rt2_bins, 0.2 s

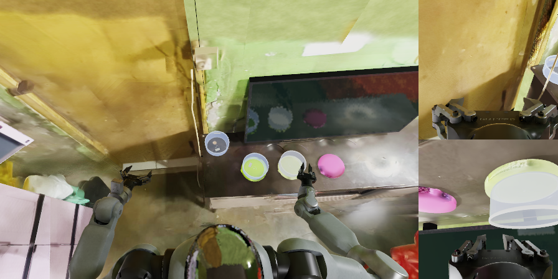R 453 -503 105, 85 -30 -42, 34 94 0, 29. L 421 346 233, 78 -20 -60, -26 -97 0, 102. Camera 35 16 1336, 43 0 -90, -3 -100 -1

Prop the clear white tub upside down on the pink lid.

0 133 125 115 128 128 128 181 128 128 128 128 128 128 0
